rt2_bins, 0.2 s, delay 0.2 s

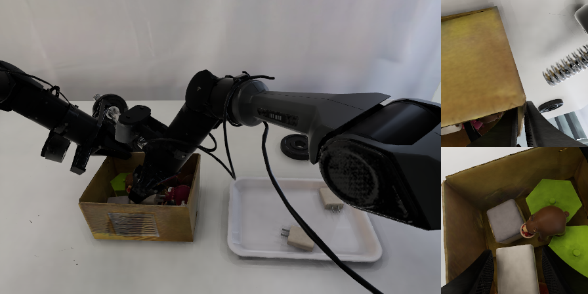R 372 129 81, -3 60 -80, 95 -22 -20, 43. L 458 183 95, 17 -66 -73, 96 -5 27, 6. Camera -8 -16 457, 80 1 -60, 0 -100 -1

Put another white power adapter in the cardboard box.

0 129 106 135 122 130 112 133 128 128 128 128 128 128 252
